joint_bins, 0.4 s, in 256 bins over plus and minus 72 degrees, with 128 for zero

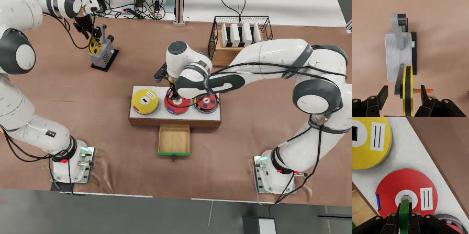R joints 38 15 24 -114 -8 127 9, 275 -6 180, 0 -3 -100, 85 -52 2, 14. L joints -17 7 10 -115 0 123 11, 577 471 231, 1 0 -100, -30 -96 0, 63. Camera -248 -16 1116, 40 1 -92, 5 -100 1

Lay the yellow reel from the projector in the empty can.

128 128 128 128 128 128 128 0 128 127 128 129 128 126 127 116
